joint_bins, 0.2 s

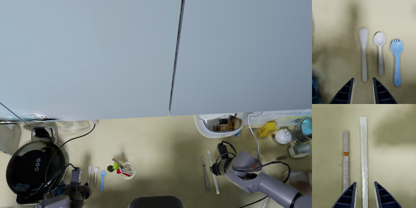R joints -32 -100 50 -126 109 -51 134, 307 -355 111, 25 2 -97, 6 -100 0, 24. L joints 4 102 -38 -146 15 47 6, 269 319 98, 50 -2 -87, -5 -100 0, 25. Camera 70 -25 1315, 46 -3 -89, -6 -100 0

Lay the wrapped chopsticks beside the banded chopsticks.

128 129 129 128 129 128 129 60 128 128 128 128 128 128 128 64
